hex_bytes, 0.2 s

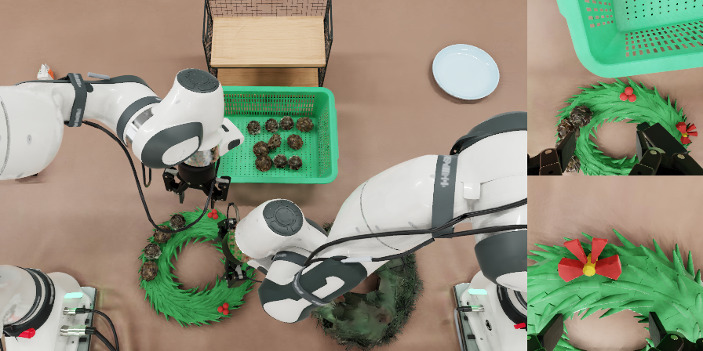R -121 1019 174, -41 91 -8, 19 1 -98, 89. L -167 915 287, -13 95 -28, 98 8 -17, 68. Camera 1051, -2 93 36, 100 2 0

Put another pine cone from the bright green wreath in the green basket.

8008008008008008000006E175C8A17FC7F88053BA
